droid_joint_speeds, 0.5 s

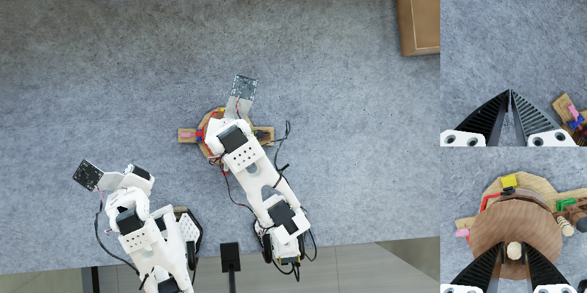R joints -27 4 -17 98 -133, 181 -26 109, 7 2 -100, -31 -95 -4, 11. L joints -19 -64 49 74 -56, 147 154 103, 48 14 -87, 69 -67 28, 0. Camera 156 -9 696, 1 1 -100, -10 -100 -1

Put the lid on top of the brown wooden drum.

[0.01, 0.03, 0.17, -0.14, 0.01, 1.00, 0.00, 0.00, 0.00, 0.00, 0.00, 1.00]
